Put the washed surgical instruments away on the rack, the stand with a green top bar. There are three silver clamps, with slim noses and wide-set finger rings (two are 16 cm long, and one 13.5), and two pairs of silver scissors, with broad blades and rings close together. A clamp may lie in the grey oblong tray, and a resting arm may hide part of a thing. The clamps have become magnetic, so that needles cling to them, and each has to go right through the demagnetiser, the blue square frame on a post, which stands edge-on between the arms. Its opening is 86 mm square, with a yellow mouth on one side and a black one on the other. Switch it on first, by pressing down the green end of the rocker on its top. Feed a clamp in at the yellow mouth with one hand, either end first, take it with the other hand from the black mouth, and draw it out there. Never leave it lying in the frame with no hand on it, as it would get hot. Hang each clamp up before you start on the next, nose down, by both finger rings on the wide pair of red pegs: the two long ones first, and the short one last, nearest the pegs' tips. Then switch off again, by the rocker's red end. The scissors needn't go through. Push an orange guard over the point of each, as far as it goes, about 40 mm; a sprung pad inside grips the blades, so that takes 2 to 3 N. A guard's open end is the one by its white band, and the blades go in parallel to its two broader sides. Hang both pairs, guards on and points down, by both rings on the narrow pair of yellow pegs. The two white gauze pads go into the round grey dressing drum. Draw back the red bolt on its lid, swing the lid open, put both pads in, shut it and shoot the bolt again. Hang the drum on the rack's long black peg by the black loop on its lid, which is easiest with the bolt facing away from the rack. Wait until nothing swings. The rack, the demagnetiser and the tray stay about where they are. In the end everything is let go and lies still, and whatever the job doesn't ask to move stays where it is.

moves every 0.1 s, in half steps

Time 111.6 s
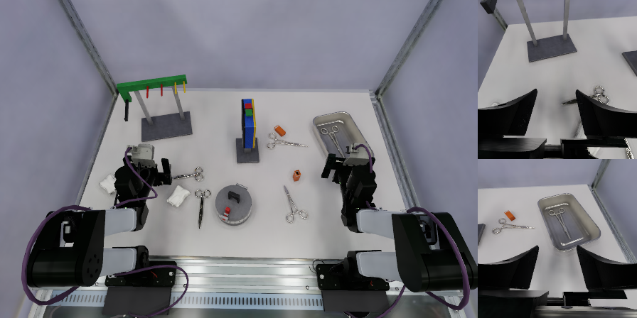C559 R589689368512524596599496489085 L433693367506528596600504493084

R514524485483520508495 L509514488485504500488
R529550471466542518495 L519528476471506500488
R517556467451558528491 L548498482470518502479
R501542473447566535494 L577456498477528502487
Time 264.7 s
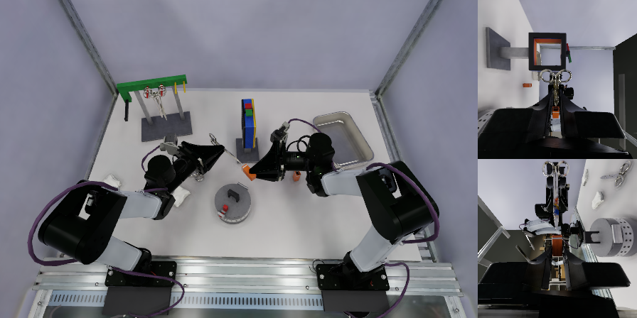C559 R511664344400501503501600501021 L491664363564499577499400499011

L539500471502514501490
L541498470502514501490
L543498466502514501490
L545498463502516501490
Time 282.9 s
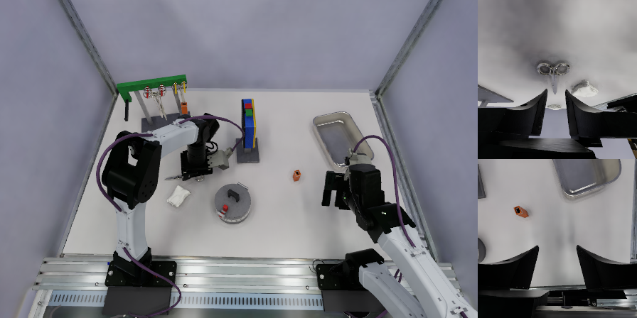C559 R581688338505571570600500493084 L456708363485599495516497401037

L513528514504498516500
L512514524509498507500
L509510527512496501500
L508512525510496501500
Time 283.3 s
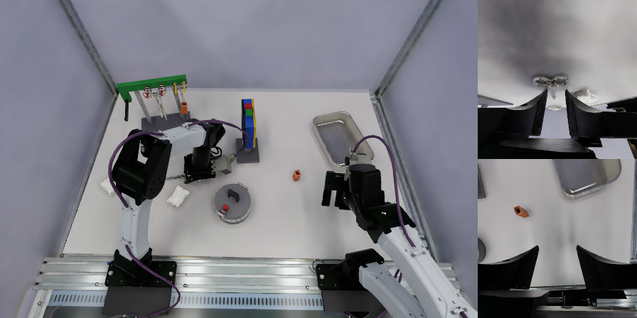C559 R581688338505571570600500493084 L456712362480598494515497401037

L505516518508496500500
L504514516506496502500
L505514514
L505514514
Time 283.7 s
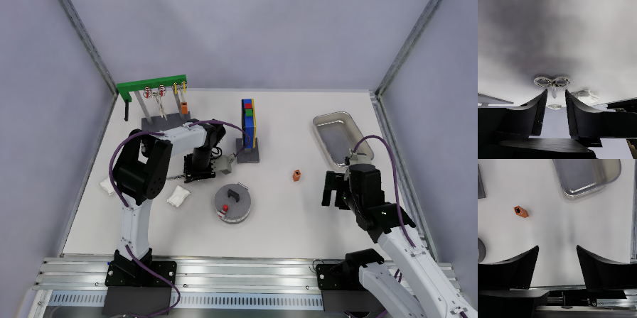C559 R581688338505571570600500493084 L456712363479598495516498401037

L505514514
L505512514
L505512514
L505512512503498497464
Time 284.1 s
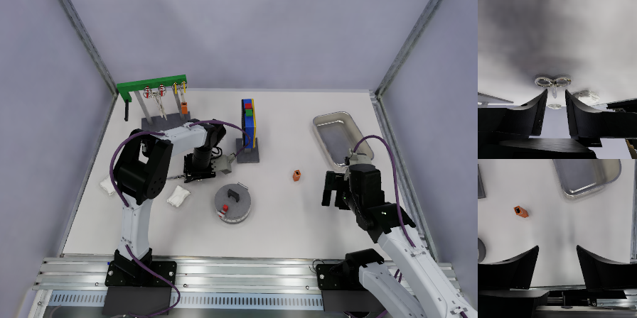C559 R581688338505571570600500493084 L456712363478597495516499401031

L506512510503500497464
L506512510503500497476
L508512510504500495491
L508512510504500495491
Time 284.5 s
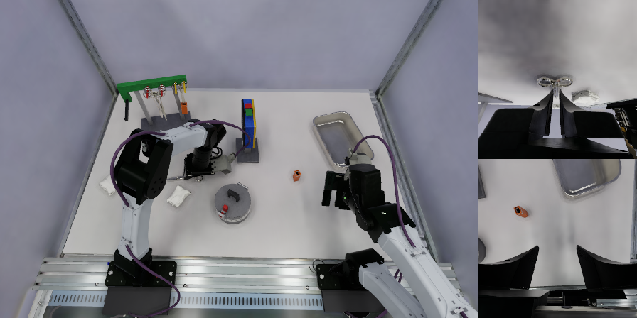C559 R581688338505571570600500493084 L456712363478597495517499401011

L508512510504500495491
L508512508
L508512510
L508512510
L510512509
L510512509
L510512509
L508512510
L508512510
L508512510
L510512509
L510512509
L510512509
L508512510
L501486496496500499491
L496460484491500502491
L513422483494502484491
L528386483498500468491
L545348473506498441491
